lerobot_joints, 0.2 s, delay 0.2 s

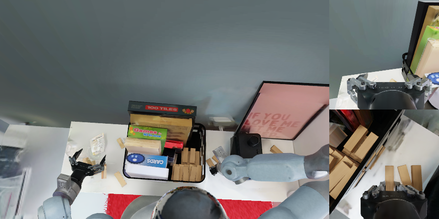R joints 22 35 -105 120 106 -20 42, 278 -196 17, 15 9 -98, 50 -86 0, 22. L joints 107 -79 -73 -135 -17 33 41, 305 339 221, 80 -21 -56, -24 -97 1, 104. Camera 73 39 1284, 37 1 -93, 1 -100 0
{"right_j1.pos": 22.2, "right_j2.pos": 35.5, "right_j3.pos": -105.3, "right_j4.pos": 120.4, "right_j5.pos": 106.1, "right_j6.pos": -20.1, "right_j7.pos": 41.7, "right_grip.pos": 22, "left_j1.pos": 107.1, "left_j2.pos": -79.2, "left_j3.pos": -73.1, "left_j4.pos": -134.5, "left_j5.pos": -16.7, "left_j6.pos": 32.9, "left_j7.pos": 41.2, "left_grip.pos": 100}

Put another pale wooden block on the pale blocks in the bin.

{"right_j1.pos": 31.7, "right_j2.pos": 28.7, "right_j3.pos": -103.4, "right_j4.pos": 130.0, "right_j5.pos": 114.7, "right_j6.pos": -26.4, "right_j7.pos": 47.6, "right_grip.pos": 11, "left_j1.pos": 107.1, "left_j2.pos": -79.2, "left_j3.pos": -73.1, "left_j4.pos": -134.5, "left_j5.pos": -16.7, "left_j6.pos": 32.9, "left_j7.pos": 41.2, "left_grip.pos": 100}
